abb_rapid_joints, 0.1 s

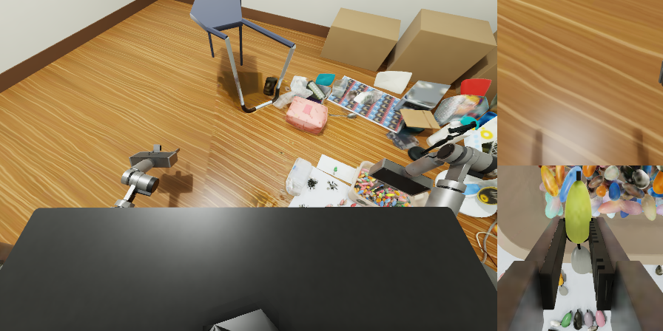R joints 109 -65 -65 -88 15 115 6, 384 -551 138, 0 0 -100, -54 -84 0, 13. L joints -79 -88 104 -101 17 43 -21, 601 392 116, 76 0 -65, -1 -100 -1, 92. Torso joints 11. Base. Camera 144 -1 833, 46 -1 -89, 0 -100 1
T_ROB_R: MoveAbsJ [108.9,-64.5,-65.2,-87.7,14.9,115.1,6.5], vmax, fine, tool0;
T_ROB_R: g_MoveTo 12.5;
T_ROB_L: MoveAbsJ [-79.3,-87.6,104.0,-101.1,16.6,42.7,-20.8], vmax, fine, tool0;
T_ROB_L: g_MoveTo 92.0;
Set_torso [11.4];
Set_base [0.0,0.0,0.0];

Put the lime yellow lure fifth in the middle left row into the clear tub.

T_ROB_R: MoveAbsJ [112.3,-62.8,-65.4,-79.4,13.9,110.2,4.1], vmax, fine, tool0;
T_ROB_R: g_MoveTo 8.2;
